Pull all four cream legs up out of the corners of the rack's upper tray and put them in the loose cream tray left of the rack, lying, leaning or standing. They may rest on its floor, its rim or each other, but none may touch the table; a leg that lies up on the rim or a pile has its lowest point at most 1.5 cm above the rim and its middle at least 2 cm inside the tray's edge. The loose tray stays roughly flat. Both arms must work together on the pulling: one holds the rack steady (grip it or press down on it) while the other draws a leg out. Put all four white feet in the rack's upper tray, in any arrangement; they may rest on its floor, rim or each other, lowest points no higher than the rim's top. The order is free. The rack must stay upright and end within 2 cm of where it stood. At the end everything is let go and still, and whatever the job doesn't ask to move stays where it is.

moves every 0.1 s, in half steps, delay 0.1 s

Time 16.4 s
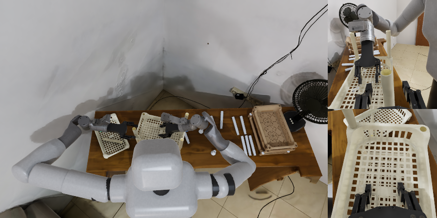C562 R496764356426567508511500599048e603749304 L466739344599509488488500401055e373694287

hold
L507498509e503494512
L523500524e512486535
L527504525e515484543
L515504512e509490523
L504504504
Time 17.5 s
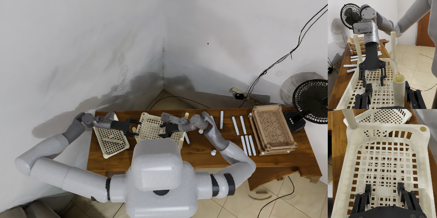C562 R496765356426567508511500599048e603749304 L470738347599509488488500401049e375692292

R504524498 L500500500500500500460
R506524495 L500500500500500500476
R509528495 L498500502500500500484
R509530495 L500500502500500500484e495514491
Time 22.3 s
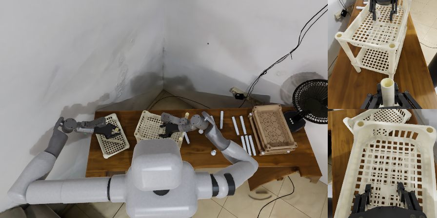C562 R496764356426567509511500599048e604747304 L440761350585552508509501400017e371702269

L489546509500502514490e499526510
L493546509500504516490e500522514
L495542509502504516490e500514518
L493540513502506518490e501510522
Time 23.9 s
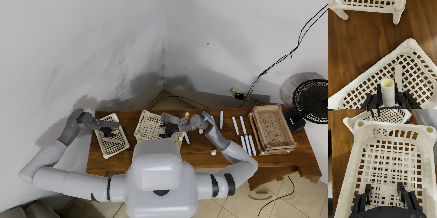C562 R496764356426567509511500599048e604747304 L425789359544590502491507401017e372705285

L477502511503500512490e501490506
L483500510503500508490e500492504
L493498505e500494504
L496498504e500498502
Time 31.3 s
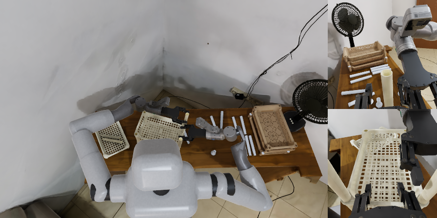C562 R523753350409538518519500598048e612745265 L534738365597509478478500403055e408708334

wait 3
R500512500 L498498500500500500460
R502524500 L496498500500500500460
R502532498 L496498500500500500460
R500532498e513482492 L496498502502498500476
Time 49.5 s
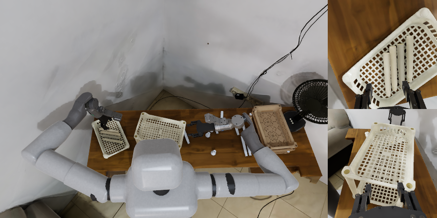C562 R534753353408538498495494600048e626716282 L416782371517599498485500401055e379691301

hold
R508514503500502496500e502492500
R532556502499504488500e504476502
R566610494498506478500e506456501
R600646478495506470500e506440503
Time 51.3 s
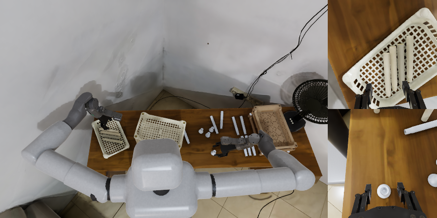C562 R579799336429571496495500600048e627695284 L416782371517599498485500401055e379691301

R496526500e501532494
R498506502
hold
hold
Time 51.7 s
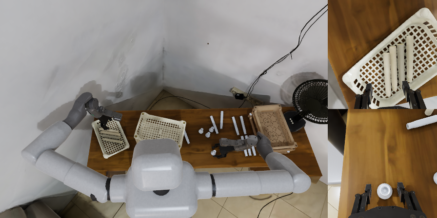C562 R579804336429570496495500600048e628701283 L416782371517599498485500401055e379691301

hold
R498502500500500500460
R498500500500500500460
R500500502500500500465
R500500502500500500484
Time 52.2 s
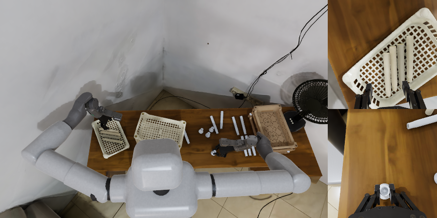C562 R579804336429570496495500600016e628701282 L416782371517599498485500401055e379691301

R500500500502500500485
R500500500502500500485
R500500498500498498485
hold
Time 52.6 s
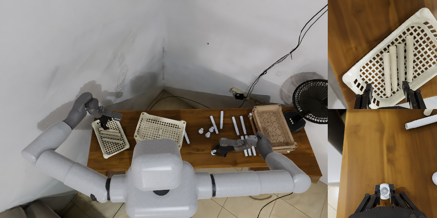C562 R579804336429571497495500600016e628701283 L416782371517599498485500401055e379691301

hold
hold
hold
R493492509500502502490e500500500
R471472531502504504490e500502500
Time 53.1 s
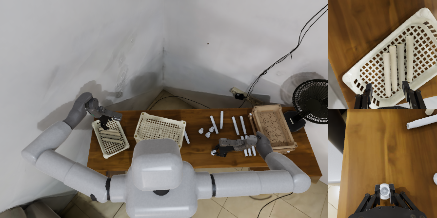C562 R579804336430571496495500600016e628701283 L416782371517599498485500401055e379691301

R440442559507504507490e500502500
R412410578509504511490e500504500
R395382582510504513490e500504502
R385362571510502513490e500504502
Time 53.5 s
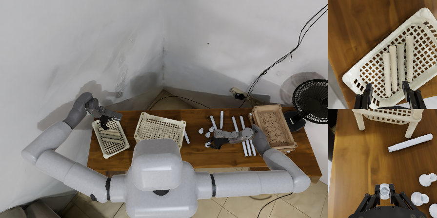C562 R566791348426567501499497600016e628702283 L416782371517599498485500401055e379691301

R383350550508498513490e500502504
R388350523507494511490e499502506
R401362501507492509490e499498506
R420384485505492506490e499498506
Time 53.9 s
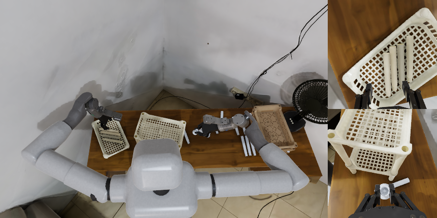C562 R544762356421561503499494600016e627702283 L416782371517599498485500401055e379691301

R441412481502492504490e499500506
R464446486502494504490e500500504
R485478494e500498502
R496494498
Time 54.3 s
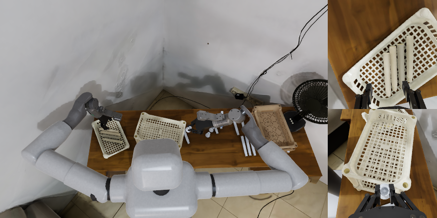C562 R534747353420559500495492600016e627702284 L416782371517599498485500401055e379691301

hold
hold
hold
R489502507498504502490e499510506
R459504525495512509490e495534525
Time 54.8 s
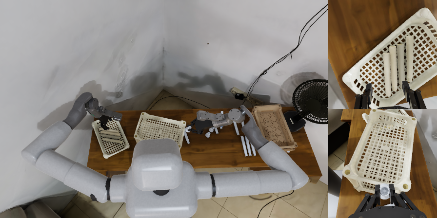C562 R533747353419559501495492600016e627704285 L416782371517599498485500401055e379691301

R418508540489518513490e488562550
R380514542485518514490e473578580
R355522531487514506490e457576603
R344532508489506493490e439560622
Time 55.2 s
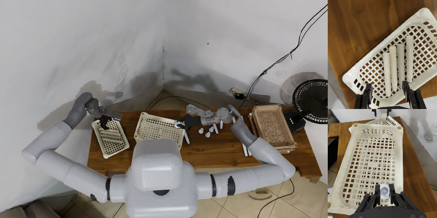C562 R516751362416554508510501600016e623714296 L416782371517599498485500401055e379691301

R351538485494496481490e428538627
R378540472501490472490e425514617
R414534470507490473490e434496590
R451520477506492481490e458492555
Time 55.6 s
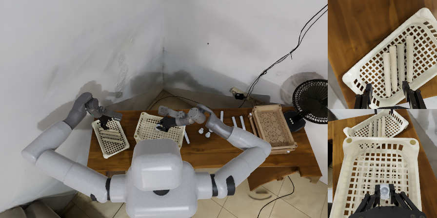C562 R489759360426567506510503599016e611722318 L416782371517599498485500401055e379691301

R481508488503496492490e482494522
R494500499
hold
hold
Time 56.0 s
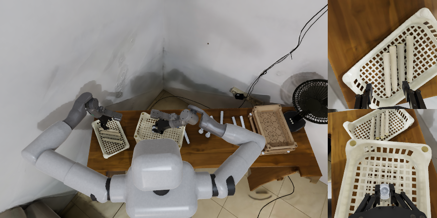C562 R485761358430571506508500600016e606721324 L416782371517599498485500401055e379691301

hold
R500500498500500500533
R500500500500500500534
R500500500500500500527
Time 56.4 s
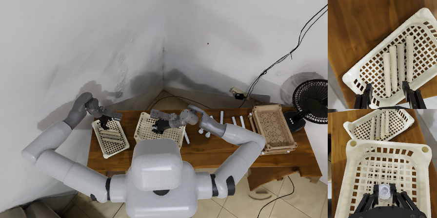C562 R485761358430571506508500600040e606721325 L416782371517599498485500401055e379691301

R500500500500500500508
hold
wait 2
R504502500498498500500e504494498
R516500498494494503500e513476494
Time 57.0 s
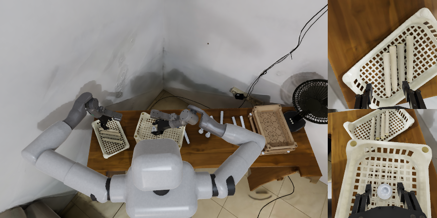C562 R485761358430571505507500600047e606720324 L416782371517599498485500401055e379691301

R536496502491492505500e527454487
R559490507489490505500e536436478
R578478511487488508500e541428467
R594464515487490514500e543428453
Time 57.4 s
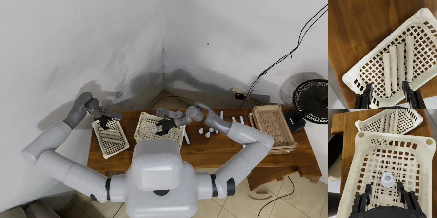C562 R493759356426567493498509600047e611711321 L416782371517599498485500401055e379691301

R609452518492492517500e544434441
R616444515496492519500e541444435
R612440509498494520500e533458436
R599446503502494518500e527472441
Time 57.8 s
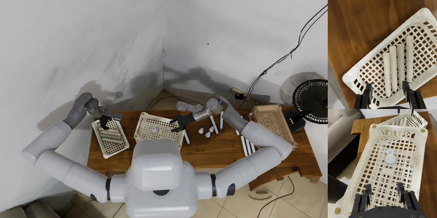C562 R514749357419556482488515598047e619699310 L416782371517599498485500401055e379691301

R580458497504496516500e521484451
R550474498503498510500e512492468
R522490501e505498487
R504496502
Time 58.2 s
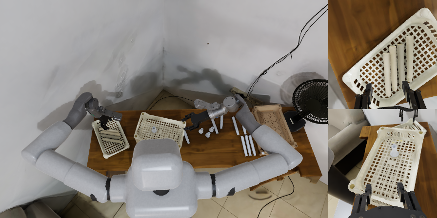C562 R527742356415548480484512598047e623696302 L416782371517599498485500401055e379691301

hold
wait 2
R515532522502508498500e500504502
R556616568507522487500e497510510
R614714598511536473500e494518519
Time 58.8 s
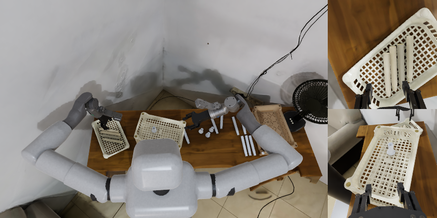C562 R530747361415550485488509599047e623696302 L416782371517599498485500401055e379691301

R658762579510538465500e492526521
R667744533508528463500e494526519
R623666500503514473500e495520513
R553570492499504488500e497508506
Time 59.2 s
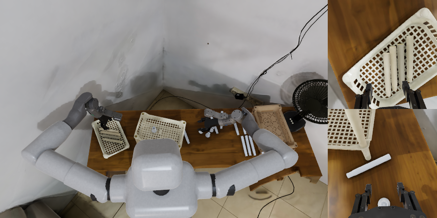C562 R559792374427568508511500599047e622700305 L416782371517599498485500401055e379691301

R512516497
hold
hold
hold
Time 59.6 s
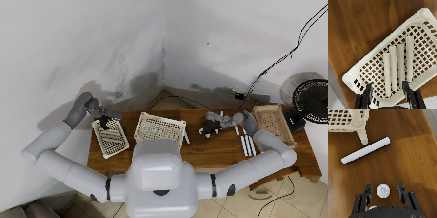C562 R563797374430571509512500599047e621702306 L416782371517599498485500401055e379691301

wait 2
R498516500e497504506
R496542498e490512521
R496548496e489514523
R499528494e493508513
R502508498
